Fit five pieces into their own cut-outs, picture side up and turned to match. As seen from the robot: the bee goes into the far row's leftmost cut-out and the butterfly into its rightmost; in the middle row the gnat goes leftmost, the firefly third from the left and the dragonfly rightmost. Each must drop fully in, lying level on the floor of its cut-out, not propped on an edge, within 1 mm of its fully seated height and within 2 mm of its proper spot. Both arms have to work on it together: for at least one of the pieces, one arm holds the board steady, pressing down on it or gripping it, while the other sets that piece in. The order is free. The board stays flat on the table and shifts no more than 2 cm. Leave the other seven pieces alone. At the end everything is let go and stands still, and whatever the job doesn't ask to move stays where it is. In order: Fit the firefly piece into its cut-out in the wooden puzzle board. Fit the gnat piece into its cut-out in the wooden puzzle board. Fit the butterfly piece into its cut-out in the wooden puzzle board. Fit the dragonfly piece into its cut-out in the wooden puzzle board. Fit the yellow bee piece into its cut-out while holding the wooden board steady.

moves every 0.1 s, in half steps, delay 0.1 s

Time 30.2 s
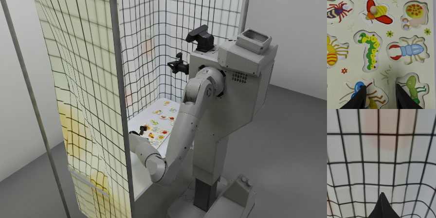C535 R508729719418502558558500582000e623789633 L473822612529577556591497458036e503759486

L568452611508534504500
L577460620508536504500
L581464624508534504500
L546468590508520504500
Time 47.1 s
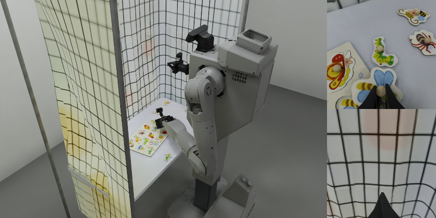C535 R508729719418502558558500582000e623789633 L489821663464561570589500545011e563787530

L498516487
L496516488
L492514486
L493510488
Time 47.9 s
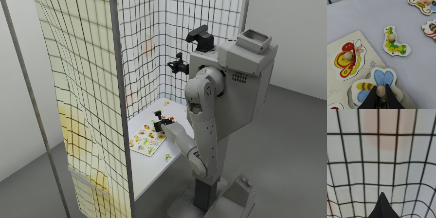C535 R508729719418502558558500582000e623789633 L488824659464562570589501545011e563786527

hold
hold
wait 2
L498504497
L496506491
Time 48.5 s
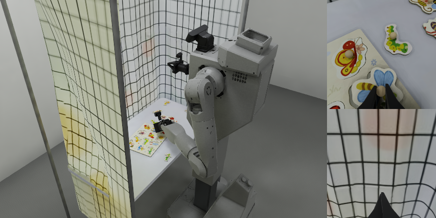C535 R508729719418502558558500582000e623789633 L488825659464562570589500545011e562786527

L495506489
L496506491
L499504498
L500506500
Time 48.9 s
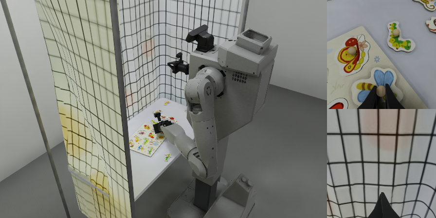C535 R508729719418502558558500582000e623789633 L487826657464562570589501545011e562786526

L500510500
L500508500
L500506500
L499504498
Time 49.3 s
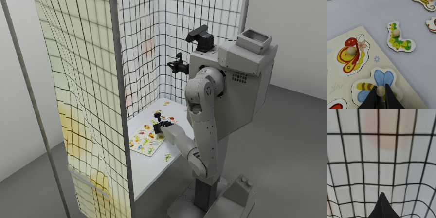C535 R508729719418502558558500582000e623789633 L487826658464561570589501545011e562786526

L500504500
hold
hold
L500500500500500500526
L500500500500500500526
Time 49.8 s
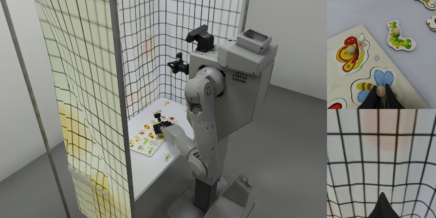C535 R508729719418502558558500582000e623789633 L487827657464562570589501545014e562786526

L500492500500500500522
L500482500
L500464510508500504500
L499446523519500509500
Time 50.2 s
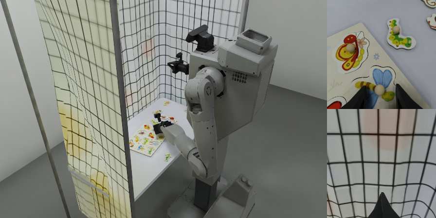C535 R508729719418502558558500582000e623789633 L487825657464562570589500545036e563786526

L503440548531498515500
L505442565537498520500
Re502500499 L509464550524498512500e499504516
Re500500497 L505490521508500504500e479504498
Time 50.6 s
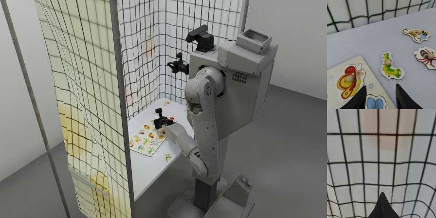C535 R508729719418502558558500582000e623789633 L490815668459542581589499546036e562786527

Re502500499 L494494502e464502484
L490484537511498509500
Re502500499 L498484541511498509500e473508517
Re502500499 L505488531507500502500e469506508
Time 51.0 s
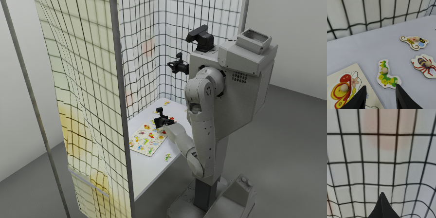C535 R508729719418502558558500582000e623789633 L488815671456538582588501547036e558787528

L505476551515500507500
Re502500499 L490482537511498509500e473506520
Re502500499 L494492522505498506500e466504508
Re502500499 L500490507e461502491
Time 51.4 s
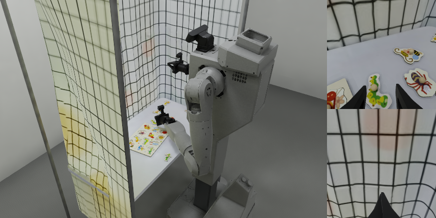C535 R508729719418502558558500582000e623789633 L490813678456532584588500547036e553789532

L500492547497498500500
Re502500499 L495496544e471508538
Re502500499 L498484538e463506524
L506480562499500498500
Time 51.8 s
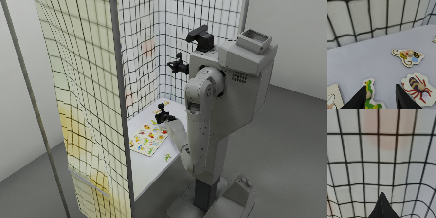C535 R508729719418502558558500582000e623789633 L491812685456534583588499548036e548789537

Re502500499 L495494544e472504540
L499506573481498491500
L509506600473498483500
L505522612469496481500
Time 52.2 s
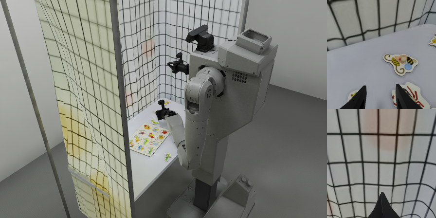C535 R508729719418502558558500582000e623789633 L490818697457552574587502549036e544790550

Re502500499 L506500582486498488500e485494595
L501512569485500489500
L491534549485500493500
L484548549485498493500
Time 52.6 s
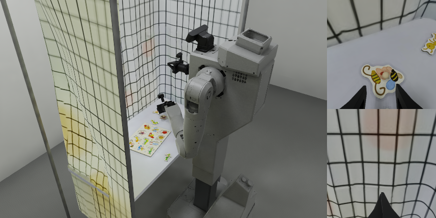C535 R508729719418502558558500582000e623789633 L490825709461564567587501549036e541789567

L494522546
L498508538e469492532
L498504524e466494515
L493504515
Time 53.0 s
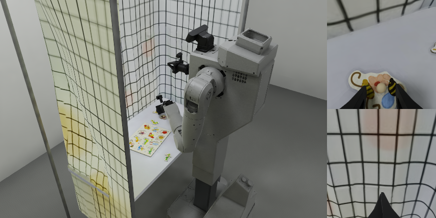C535 R508729719418502558558500582000e623789633 L493826717464565568588498548036e539787574

L480504503
L490506500
L496500501e483500497
L497498500e483500497
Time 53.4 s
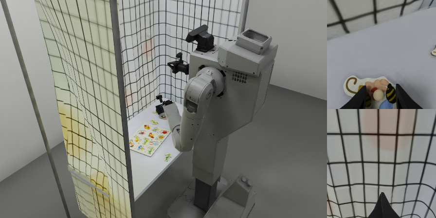C535 R508729719418502558558500582000e623789633 L490828717463565567587499549036e536787575

L496498501
L492496499
L493494500
L497496500
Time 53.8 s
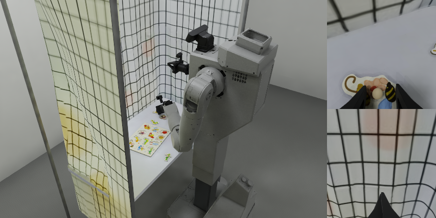C535 R508729719418502558558500582000e623789633 L491828717463565567587499549036e535787574

hold
hold
hold
hold
hold
